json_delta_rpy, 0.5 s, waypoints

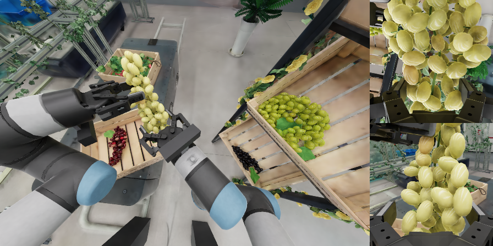R 595 34 466, 69 71 -15, 71 -70 -5, 85. L 637 78 550, 64 -74 -21, 70 67 -23, 63. Camera 449 -77 763, 43 4 -90, 10 -100 0

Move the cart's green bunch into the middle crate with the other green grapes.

{"right": {"position": {"x": 4.0, "y": 1.4, "z": 1.5}, "grip": 0.53}, "left": {"position": {"x": 0.0, "y": 0.0, "z": -0.2}, "grip": 0.28}}
